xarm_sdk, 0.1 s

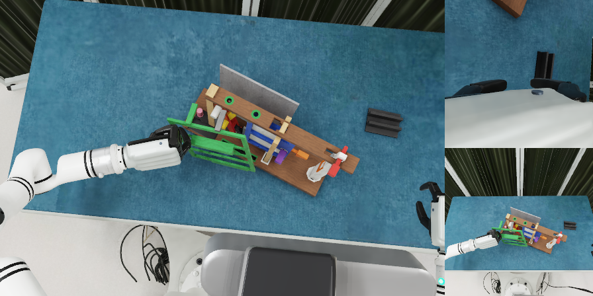R 335 -415 196, 51 30 -81, 84 2 54, 27, tips -9 77 132, -8 127 138, -15 90 84, -33 89 79, -52 94 76. L 432 142 217, 85 -26 -47, -19 -96 19, 9, tips -8 76 132, -5 111 139, 6 84 87, 23 85 82, 42 91 79. Camera 202 15 1118, 21 2 -98, 10 -99 0
right.set_servo_cartesian([335.1, -415.3, 195.5, 146.5, -14.0, 100.4])
right.set_gripper_position(221)
right.move_thumb(-9.2, 76.8, 132.2)
right.move_index(-7.9, 126.7, 138.2)
right.move_middle(-14.6, 89.6, 84.0)
right.move_ring(-32.6, 89.0, 79.4)
right.move_little(-51.7, 94.3, 76.5)
left.set_servo_cartesian([432.0, 141.9, 216.8, 157.4, -59.7, 8.5])
left.set_gripper_position(77)
left.move_thumb(-7.6, 76.0, 132.4)
left.move_index(-4.9, 110.6, 138.6)
left.move_middle(5.5, 83.8, 86.6)
left.move_ring(23.4, 85.1, 81.9)
left.move_little(41.8, 91.1, 78.9)

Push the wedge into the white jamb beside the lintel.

right.set_servo_cartesian([335.0, -415.4, 195.6, 146.5, -14.0, 100.4])
right.set_gripper_position(267)
right.move_thumb(-9.2, 77.5, 132.0)
right.move_index(-7.9, 126.1, 138.0)
right.move_middle(-14.6, 89.6, 84.1)
right.move_ring(-32.6, 89.0, 79.3)
left.set_servo_cartesian([443.1, 119.8, 221.6, 165.5, -63.4, -3.6])
left.set_gripper_position(0)
left.move_thumb(-7.6, 75.8, 132.5)
left.move_index(-4.9, 110.5, 138.5)
